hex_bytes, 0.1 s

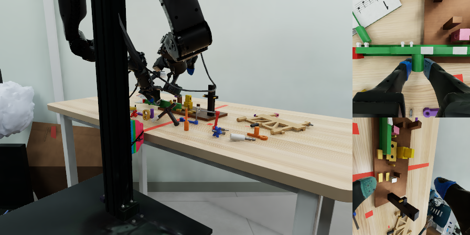R 33 109 915, 24 66 71, 41 -74 54, 95. L -85 203 1031, 35 87 35, 70 1 -71, 18. Camera 230, 0 25 97, 100 0 0

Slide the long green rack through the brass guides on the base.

80080080080080080000080381A7F9800800800FFF
